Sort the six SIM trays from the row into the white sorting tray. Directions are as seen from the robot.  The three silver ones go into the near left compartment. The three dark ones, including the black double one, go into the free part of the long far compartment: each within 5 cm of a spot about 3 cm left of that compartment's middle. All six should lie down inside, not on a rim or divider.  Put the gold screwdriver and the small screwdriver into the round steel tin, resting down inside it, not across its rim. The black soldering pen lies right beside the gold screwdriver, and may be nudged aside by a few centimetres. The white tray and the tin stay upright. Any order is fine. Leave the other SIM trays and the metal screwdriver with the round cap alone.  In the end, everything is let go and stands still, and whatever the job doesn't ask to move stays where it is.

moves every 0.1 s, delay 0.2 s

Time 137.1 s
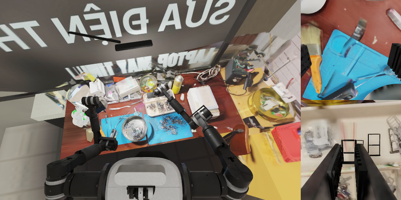C564 R503802407496593538599498515013e570732320 L386787355503600502577496564080e403767291

R497506497
R499500500
hold
hold
R500500500501500500514
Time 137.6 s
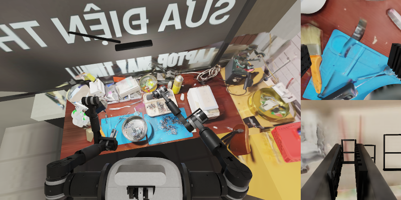C564 R502809406495593536599499515013e564735317 L386787355503600502577496564080e403767291

R500499500501500500514
R500499500500500500505
hold
hold
hold
